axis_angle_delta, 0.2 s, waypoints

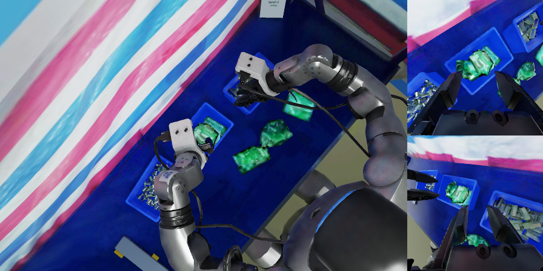R 318 -115 107, 36 57 -74, 39 -81 -43, 33. L 315 40 93, 25 -40 -88, -53 -82 22, 57. Camera 236 95 890, 10 -10 -99, -72 -70 0

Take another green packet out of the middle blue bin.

right position: 0.0 0.0 0.0; rotation: -0.80 -0.60 0.04 0.1; gripper: 3.3
left position: 0.6 -2.8 -1.3; rotation: 0.98 -0.19 0.03 11.2; gripper: 6.3
